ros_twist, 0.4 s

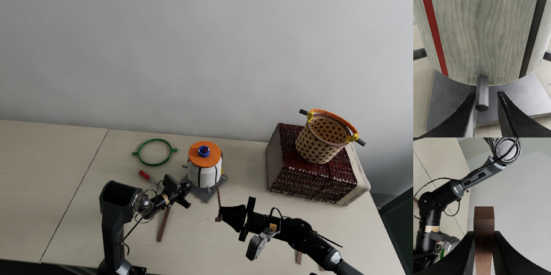R 151 -16 328, 24 97 -4, 34 -4 94, 15. L 367 123 72, 69 -62 -37, -66 -75 3, 19. Camera -111 36 962, 66 2 -75, 6 -100 3

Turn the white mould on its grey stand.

right_twist: {linear: {x: 0.000, y: 0.000, z: 0.000}, angular: {x: 0.00, y: 0.00, z: 0.00}}
right_gripper: {position: 0.000}
left_twist: {linear: {x: -0.028, y: -0.040, z: -0.001}, angular: {x: 0.03, y: 0.00, z: 0.48}}
left_gripper: {position: 0.018}
